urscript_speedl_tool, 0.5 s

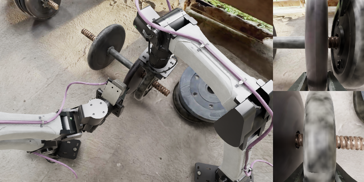R 61 585 301, -7 100 3, 79 8 -61, 30. L -41 633 262, 56 32 76, 80 3 -60, 23. Camera 758, 1 93 37, 100 -1 0

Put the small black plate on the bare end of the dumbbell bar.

speedl(in_tool([0.000, -0.016, 0.003, 0.00, 0.02, 0.01]), a=5) # right
rq_move(255) # right
speedl(in_tool([0.000, 0.000, 0.000, 0.00, 0.00, 0.00]), a=5) # left
rq_move(255) # left
